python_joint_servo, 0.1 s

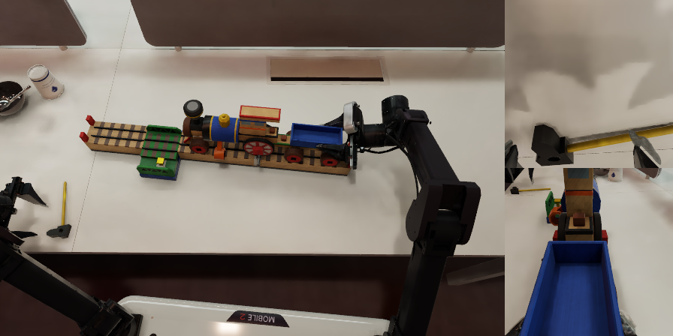R joints 1 133 110 -55 -76 -80, 474 -132 136, 4 97 -25, 100 -4 0, 52. L joints 58 122 98 -78 16 -32, 230 578 43, 7 -33 -94, 100 6 6, 77. Camera 15 5 878, 43 4 -90, 8 -100 0
right.servo_j([0.016, 2.314, 1.920, -0.965, -1.320, -1.389])
right.gripper.move(0.052)
left.servo_j([1.013, 2.128, 1.709, -1.365, 0.279, -0.566])
left.gripper.move(0.077)

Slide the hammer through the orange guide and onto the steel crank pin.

right.gripper.move(0.010)
left.servo_j([1.050, 2.146, 1.729, -1.446, 0.315, -0.583])
